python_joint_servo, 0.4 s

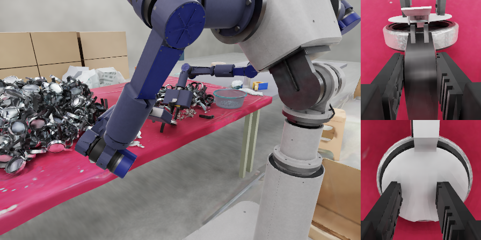R joints -14 99 66 -43 45 88 -90, 506 20 48, -26 51 -82, 93 37 -6, 22. L joints 27 75 -37 -88 -52 46 26, 482 86 52, 30 -73 -62, -93 -38 0, 17. Camera -404 652 483, 74 -56 -38, -60 -80 -1
right.servo_j([-0.239, 1.724, 1.151, -0.755, 0.781, 1.540, -1.571])
right.gripper.move(0.022)
left.servo_j([0.469, 1.306, -0.654, -1.537, -0.902, 0.805, 0.453])
left.gripper.move(0.017)

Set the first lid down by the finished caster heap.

right.servo_j([-0.240, 1.738, 1.160, -0.713, 0.780, 1.512, -1.584])
right.gripper.move(0.020)
left.servo_j([0.466, 1.299, -0.656, -1.539, -0.903, 0.808, 0.454])
left.gripper.move(0.000)
